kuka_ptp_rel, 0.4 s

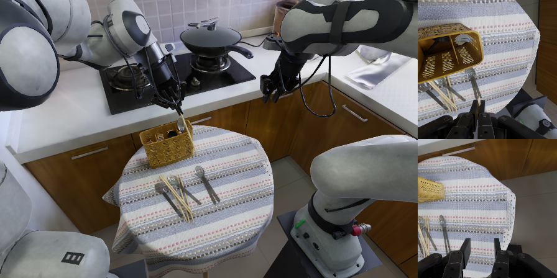R joints -1 -44 0 -158 13 120 -7, 349 -296 306, 13 19 -97, 1 -98 -19, 35. L joints -20 9 -8 -113 -28 108 -11, 427 -2 267, -35 -33 -88, -2 -93 36, 5. Camera -197 92 791, 65 -21 -73, -30 -95 0

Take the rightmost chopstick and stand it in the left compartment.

R: PTP_REL {A1 -4.31, A2 1.16, A3 -3.80, A4 0.85, A5 -5.34, A6 1.09, A7 -4.72}
R: GRIP(34.6)
L: PTP_REL {A1 -1.37, A2 -7.74, A3 -0.39, A4 -6.85, A5 5.84, A6 7.16, A7 -6.52}
L: GRIP(0.1)
